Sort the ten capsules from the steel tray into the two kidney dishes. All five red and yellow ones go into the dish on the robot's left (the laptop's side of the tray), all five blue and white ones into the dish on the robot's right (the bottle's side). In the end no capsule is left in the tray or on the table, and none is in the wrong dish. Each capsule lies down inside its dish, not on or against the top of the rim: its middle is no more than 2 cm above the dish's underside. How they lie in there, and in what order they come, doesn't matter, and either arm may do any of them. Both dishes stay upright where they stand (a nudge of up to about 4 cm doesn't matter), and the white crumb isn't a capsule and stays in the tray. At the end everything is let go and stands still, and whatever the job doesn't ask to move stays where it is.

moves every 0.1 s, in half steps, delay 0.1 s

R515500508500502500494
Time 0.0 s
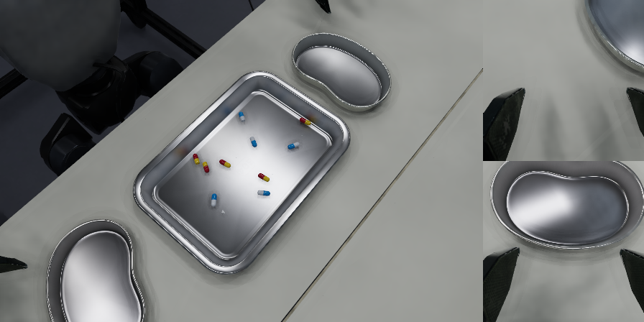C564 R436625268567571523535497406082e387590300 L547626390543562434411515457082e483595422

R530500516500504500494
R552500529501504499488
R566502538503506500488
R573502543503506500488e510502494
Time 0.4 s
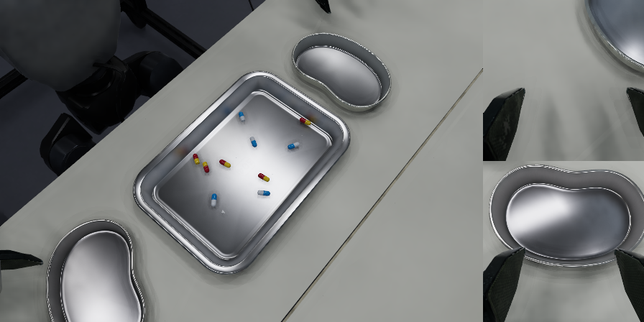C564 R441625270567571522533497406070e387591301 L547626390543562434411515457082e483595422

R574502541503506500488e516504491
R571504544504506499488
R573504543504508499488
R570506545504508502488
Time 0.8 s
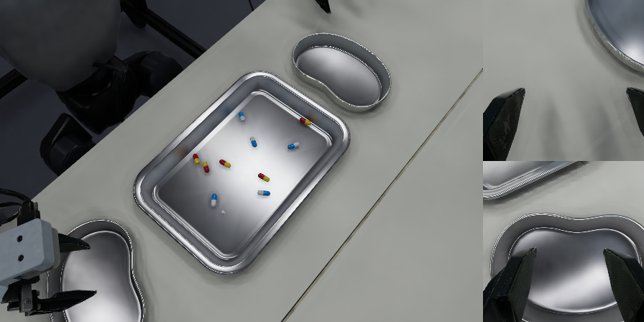C564 R455625277569570520529498404052e391592299 L547626390543562434411515457082e483595422

R570506542503508503488
R568510544503508503488
R567510542503508503488
R567510542503508503488
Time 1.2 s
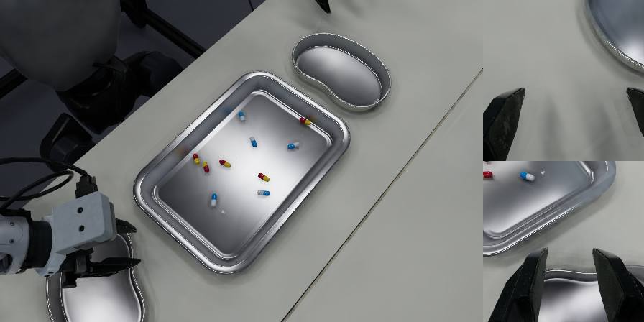C564 R468625284570569517524500403035e399596297 L547626390543562434411515457082e483595422

R566508541500506503490
R566510538500506503494
R567510537500508503500
R569510535498508504500
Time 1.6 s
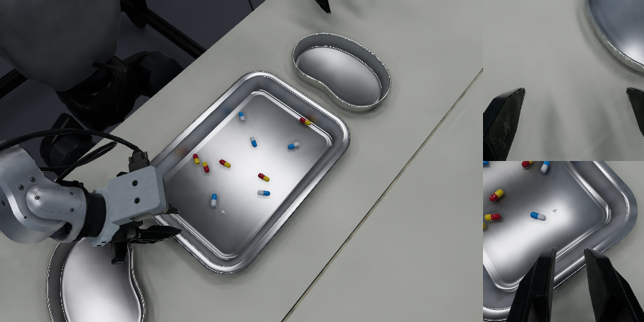C564 R480626292570569517521502402023e411600297 L547626390543562434411515457082e483595422

R567510534497510503500
R541508519497506503500
R536508516497506503500
R540504515496504501500
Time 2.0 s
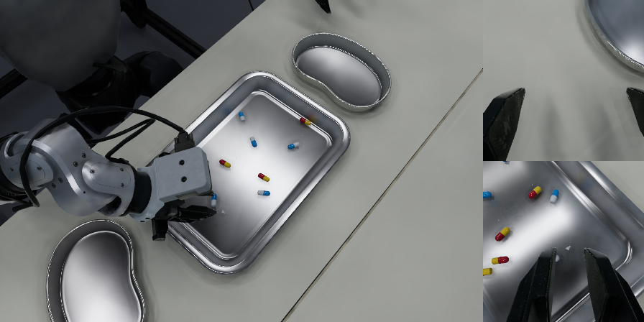C564 R490627298570570514516504401023e422603300 L547626390543562434411515457082e483595422

R547502523
R529500512494502500500
R526500511
R528500513
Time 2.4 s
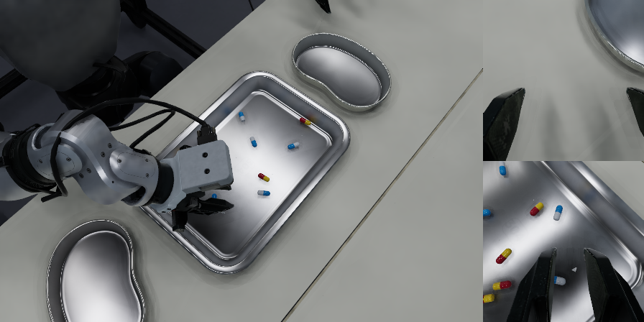C564 R496628301570570513514504401023e428604303 L547626390543562435411515457082e483595422

R529500514
R525498510
R525496510
R523494511
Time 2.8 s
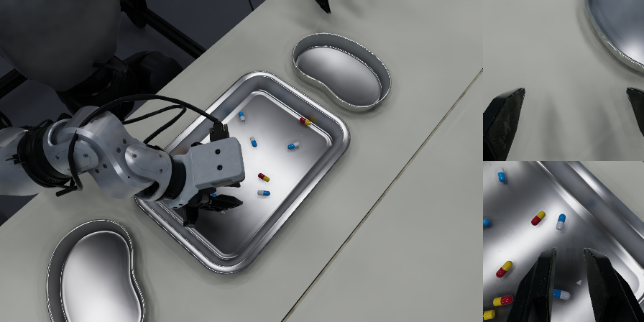C564 R499629302570571512513504401023e431604304 L547626390543562435411515457082e483595422

R525496513
R523494514
R519494510
R514492506
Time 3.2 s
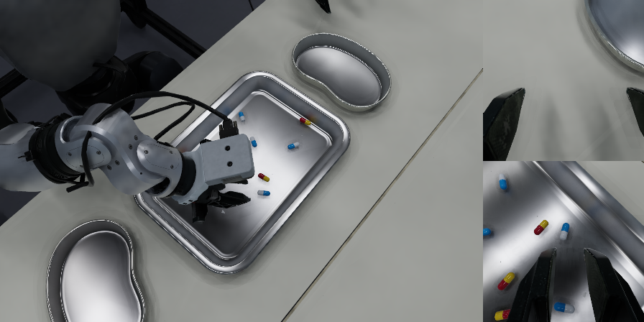C564 R501630303570571512513504401023e433604305 L547626390543562435411515457082e483595422

R510492505
R511490506
R511490506
R509490508
R509490508
R509490508
R509490508
R509490508
R509490508
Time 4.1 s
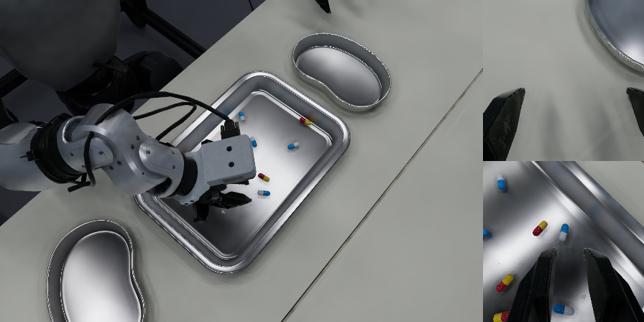C564 R502630303570571512513504401023e433604305 L547626390543562435411515457082e483595422

R508490506
R505494503
R503496500
hold
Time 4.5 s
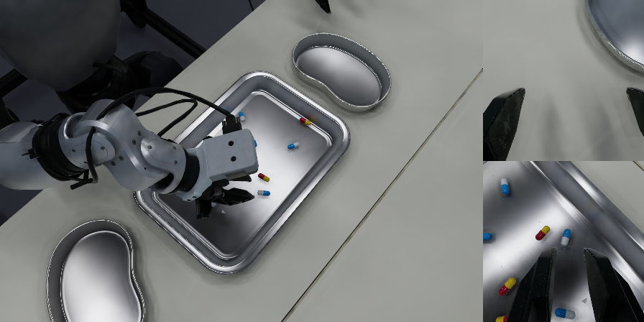C564 R503629304570570512514502401023e434603306 L547626390543562435411515457082e483595422

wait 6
R512514505
R524526506
R525536504
R523538501
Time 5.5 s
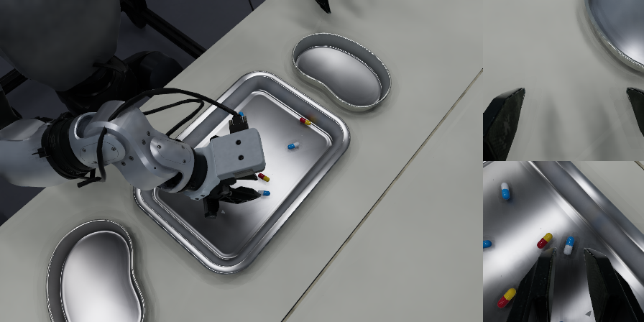C564 R505631305571570512515502401023e435604307 L547626390543562435411515457082e483595422

R514534501
R508530500
R504520499
R500518500
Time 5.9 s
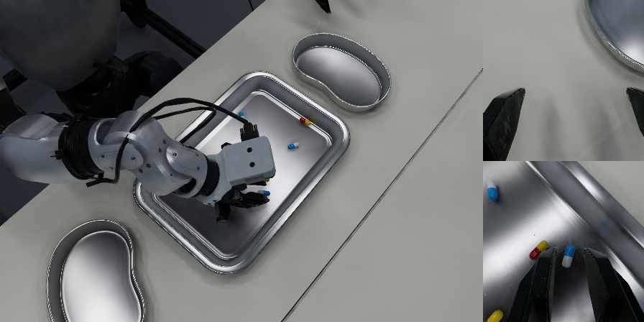C564 R508636305571570511515501401023e437604309 L547626390543562435411515457082e483595422

R499510501501502501494
R497508503501502501494
R494508502503502503489
R494506502503502503490
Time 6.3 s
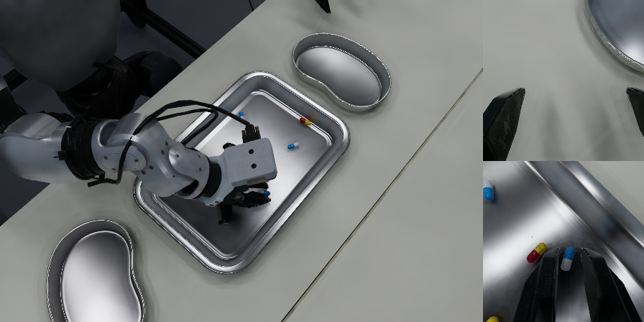C564 R509637305571569511514501401016e437604309 L547626390543562435411515457082e483595422

R494488502503500503492
R494468502503500503495
R497446503501500501495
R498436504503500500495
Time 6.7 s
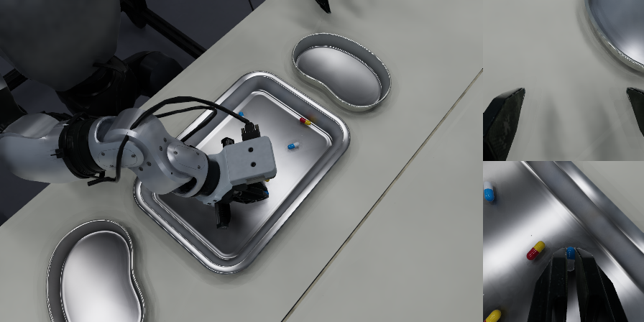C564 R508634304570570510513500401007e437603308 L547626390543562435411515457082e483595422

R497464505504500502495
R497492505504500502504
R497506505
R498504504
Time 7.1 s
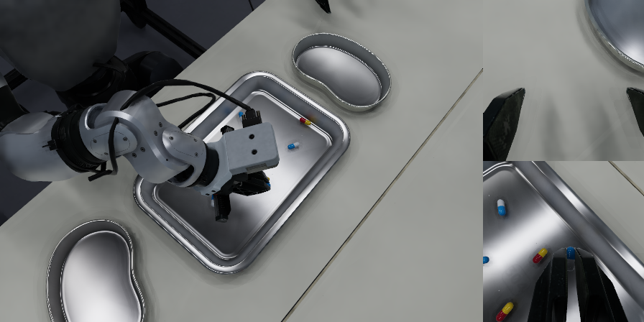C564 R508628304570570509513500401006e439601307 L547626390543562435411515457082e483595422

R498504504
R498502504
R498502504
R498502504
R498504504
R498502504
R498502504
R498502504
R498502504
R498502504
R498502504
R489502499 L492498485501504501495
R476502494 L483496469501510501495
R464500487 L472496447503516503488
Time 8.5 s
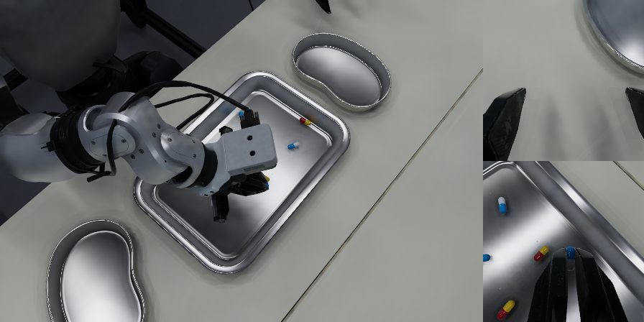C564 R507628304570571510513501401006e438601307 L547626389542563434411515458079e483595422

R456496483 L466496434502520506490
R453494483 L462498427504522507488
R451494484 L462498424501522507490
R453494483 L460498425502524506488
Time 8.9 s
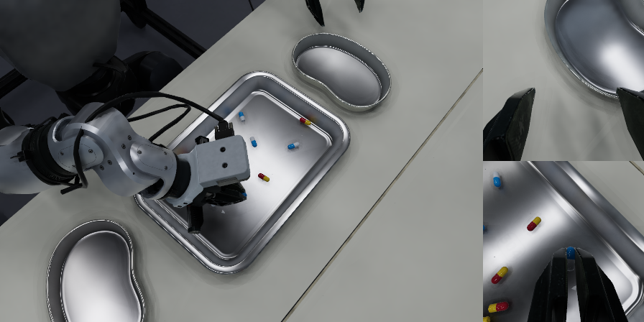C564 R499628301570571510513501401007e431603304 L541625378532565431406514469064e484595421

R453494483 L460498425502524506489
R453494483 L458500425504522507488
R452494482 L458500425504522507488
R450494480 L459502427504522507488
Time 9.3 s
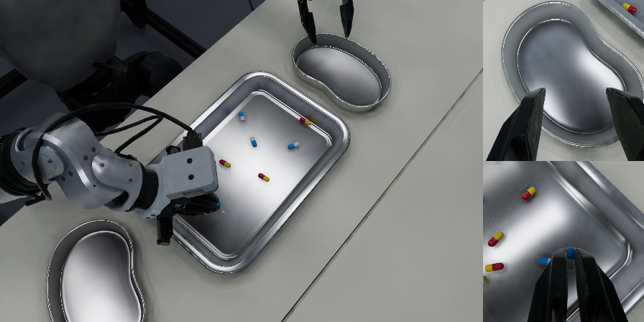C564 R490628297570571510513501401007e422604301 L535624365520567429402512483047e487596418

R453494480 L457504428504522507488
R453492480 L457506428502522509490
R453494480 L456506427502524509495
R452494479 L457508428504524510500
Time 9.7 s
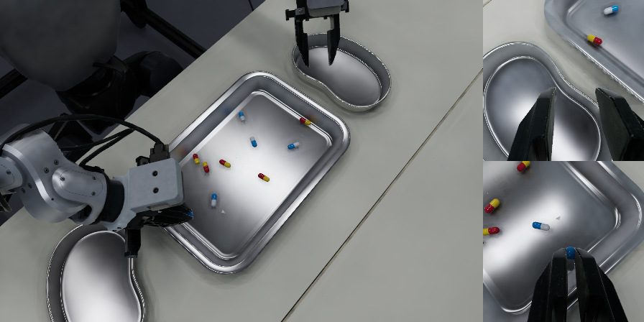C564 R481628294569571511513502401007e414604300 L528624352508569428400509497032e492596413

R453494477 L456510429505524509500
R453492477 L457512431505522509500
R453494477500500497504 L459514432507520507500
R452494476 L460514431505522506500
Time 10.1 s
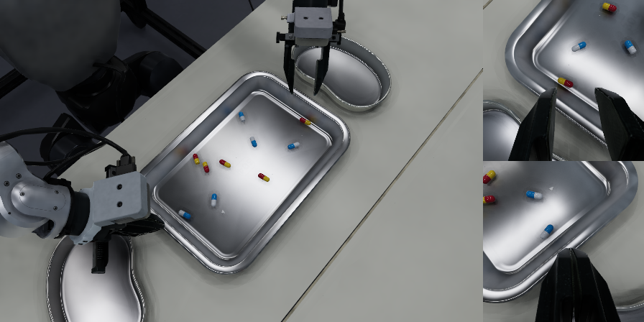C564 R472628290570571511514502401000e404602300 L521624339494569428401504511031e496597404

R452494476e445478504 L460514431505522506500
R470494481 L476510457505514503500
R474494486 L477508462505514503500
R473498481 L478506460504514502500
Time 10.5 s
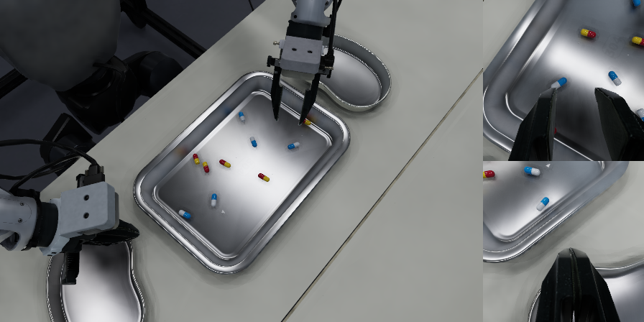C564 R465628288570570512515503401000e396599300 L515626329484570431403500523031e499597395

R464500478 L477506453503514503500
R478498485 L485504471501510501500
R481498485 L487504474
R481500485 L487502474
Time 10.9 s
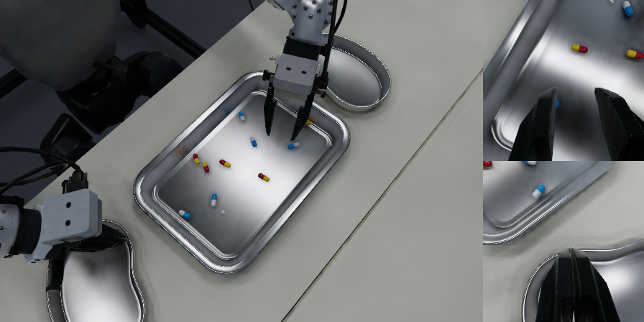C564 R461628286571570512515502401000e393598301 L512627323478571433404498528031e499597390

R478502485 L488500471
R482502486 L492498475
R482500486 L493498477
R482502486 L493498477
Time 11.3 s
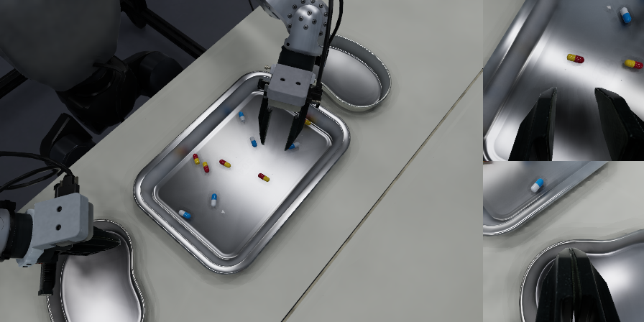C564 R459628285571569512515503401000e391597302 L510628320477571434404497529031e499598387

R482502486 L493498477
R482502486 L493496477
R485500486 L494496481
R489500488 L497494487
